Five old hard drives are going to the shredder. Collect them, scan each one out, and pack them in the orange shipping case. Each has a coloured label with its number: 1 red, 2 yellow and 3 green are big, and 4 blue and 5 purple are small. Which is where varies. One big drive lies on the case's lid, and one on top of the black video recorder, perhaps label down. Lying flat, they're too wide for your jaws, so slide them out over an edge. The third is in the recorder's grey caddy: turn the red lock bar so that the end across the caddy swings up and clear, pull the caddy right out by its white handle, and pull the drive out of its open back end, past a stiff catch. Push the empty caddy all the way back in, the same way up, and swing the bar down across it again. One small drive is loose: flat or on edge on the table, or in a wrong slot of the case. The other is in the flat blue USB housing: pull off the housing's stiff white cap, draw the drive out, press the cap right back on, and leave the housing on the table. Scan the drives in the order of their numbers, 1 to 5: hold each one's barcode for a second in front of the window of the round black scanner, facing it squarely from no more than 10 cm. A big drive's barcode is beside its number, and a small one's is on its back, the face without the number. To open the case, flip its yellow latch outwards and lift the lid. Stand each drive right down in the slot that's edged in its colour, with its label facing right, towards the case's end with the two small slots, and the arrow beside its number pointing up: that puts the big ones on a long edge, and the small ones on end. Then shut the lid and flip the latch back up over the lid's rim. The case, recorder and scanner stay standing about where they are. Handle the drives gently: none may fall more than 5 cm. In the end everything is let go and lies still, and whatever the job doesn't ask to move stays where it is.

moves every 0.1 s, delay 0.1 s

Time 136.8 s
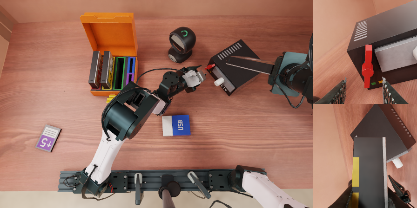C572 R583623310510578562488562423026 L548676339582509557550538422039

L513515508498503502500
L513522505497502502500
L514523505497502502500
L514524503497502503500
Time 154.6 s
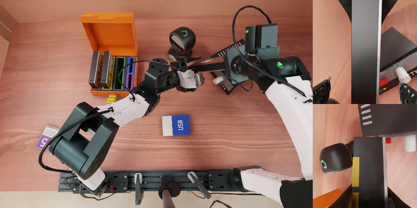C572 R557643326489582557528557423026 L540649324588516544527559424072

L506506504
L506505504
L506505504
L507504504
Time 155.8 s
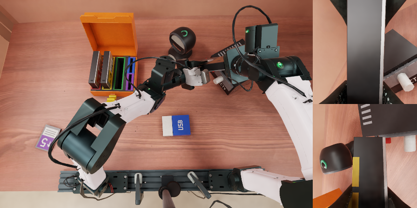C572 R557643326489582557528557423026 L543650326588517543526558423026

L500502500500500500475
L500501500500500500475
L499501500500500500475
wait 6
R500500500500500500533
R500499500500500500533
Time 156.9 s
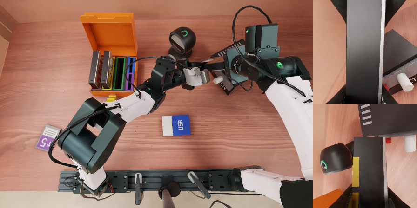C572 R557643326489582557528557423032 L543650326588517543527558423026

R500500500500500500525
R501502499 L499491500
R501503500 L500486499503500498490
R501503500 L500486499503500498490
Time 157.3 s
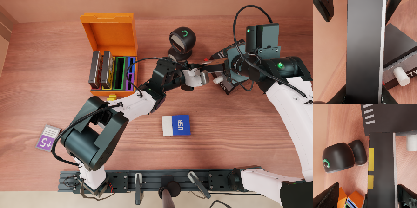C572 R557642327488581558528558424058 L543654326588520544526557422026

R501503500 L500487499503500498490
R501503500 L500487499503500498490
R502494493 L500488499
R503484486 L500489499
R508465475500503501500 L500490499
R512444470504505502500 L500492499
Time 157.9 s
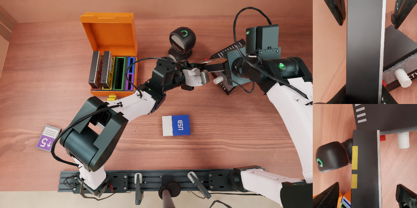C572 R558641321489584553528553420058 L543652326588518544527558423026

R521442471508513504500 L498490501497496499490
R529451475509521506500 L497488502492492499490
R530471481506523507500 L497487505481482500490
R527482488504522506500 L499486508472473500490
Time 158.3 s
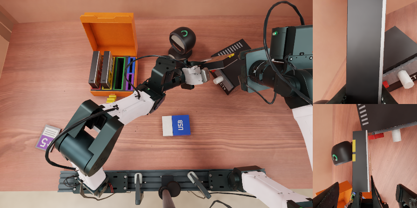C572 R563625312492579561515561422058 L542650326584524548531552420026

R519491494501515504500 L499481511469466500490
R513496497500510502500 L497471515471461498490
R509497499500506500500 L490469514473456499490
R507496500501505500500 L485472511475453500490
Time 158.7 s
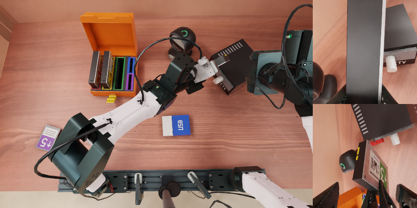C572 R566623310495578562505562422058 L541651324561554557554525419026

R507496500501505499500 L477473505479450501490
R507497500501504499500 L472473503483448501490
R506496500501503499500 L467480505488445501490
R504497500 L465490508491443503490
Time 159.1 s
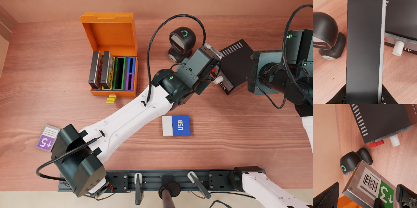C572 R567623310497578562503562422058 L533641319528574561584513447026

R502497500 L465509515495442504490
L466521521500441504490
L470535534507441502490
L471544543512442502490
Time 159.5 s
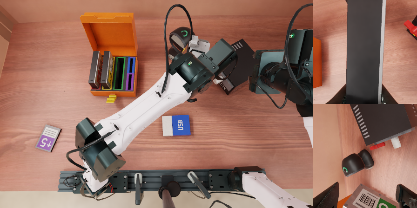C572 R568622310498578563502563422058 L523644321489581558599516496026

L472553553517447501490
L468558559519452501490
L468547552518462503490
L470535540516472505490
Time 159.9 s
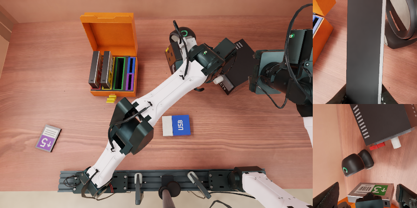C572 R568622310498578563502563422058 L518661336465575555589510543026

L479517524513483506490
L486507514509490507490
L489504510507494507490
L488507508504496509490
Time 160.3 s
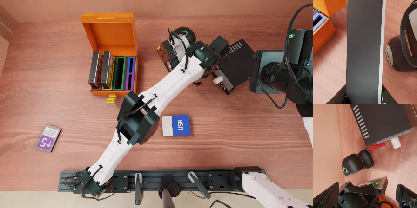C572 R568622310498578563502563422058 L516663341460572557584503555026

L487511506502497510490
L487511505502497510490
L488510505501497509490
L490507504501498507490
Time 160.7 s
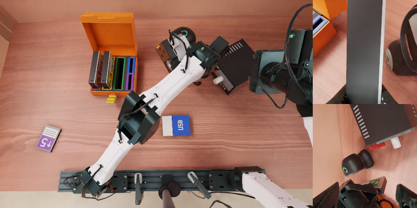C572 R568622310498578563502563422058 L515665341456570557583507556026

L493501504502499504490
L496496503502499502490
L498496501
L500498500
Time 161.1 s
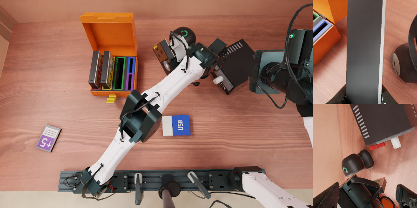C572 R568622310498578563502563422058 L513666343452567557581509557026

hold
hold
hold
L501502499
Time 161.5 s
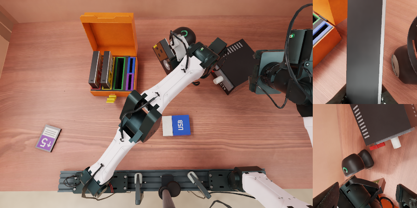C572 R568622310498578563502563422058 L513665343452567557581509557026

L501502499
L501502499
L501502499
hold
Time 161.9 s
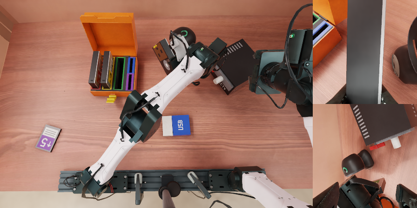C572 R568622310498578563502563422058 L513666343452567557581509557026

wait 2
L495492498494504499490
L490484496487507498490
L476473494475517495490
L468459495468524490490
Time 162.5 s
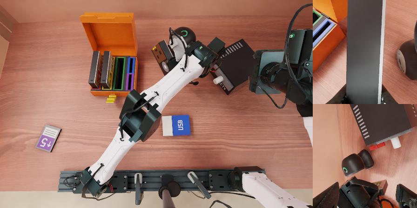C572 R568622310498578563502563422058 L509666341453573550583518552026

L458451491465533486490
L455447487466540482490
L453448482471547480490
L451456475473551480490
